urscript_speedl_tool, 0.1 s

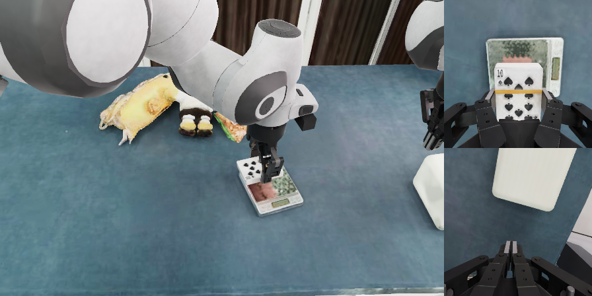R 402 531 540, 0 100 0, 33 0 -94, 1. L 99 661 585, 0 100 0, 31 0 -95, 54. Camera 735, 2 72 69, 100 -2 0

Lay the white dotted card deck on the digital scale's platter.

speedl(in_tool([0.000, 0.000, 0.000, 0.00, 0.00, 0.00]), a=5) # right
rq_move(255) # right
speedl(in_tool([0.070, 0.002, 0.052, 0.03, 0.01, -0.02]), a=5) # left
rq_move(212) # left
